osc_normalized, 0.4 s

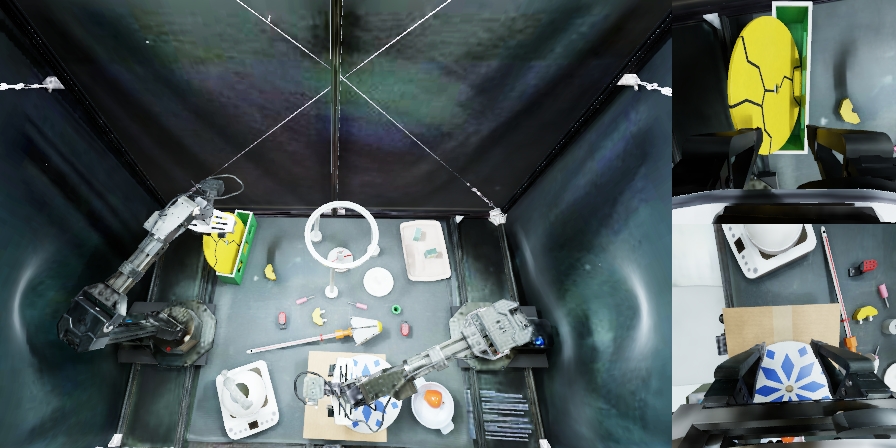R -165 2 135, 3 42 -91, 100 -4 1, 67. L 244 339 240, 17 -2 -99, -14 -99 -1, 35. Camera -204 -2 1250, 43 0 -90, 1 -100 1

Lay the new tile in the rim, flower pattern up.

[0.009, -0.014, -0.004, -0.019, 0.015, 0.003, 0.11, 0.001, -0.015, -0.007, -0.007, -0.020, -0.018, 1.00]
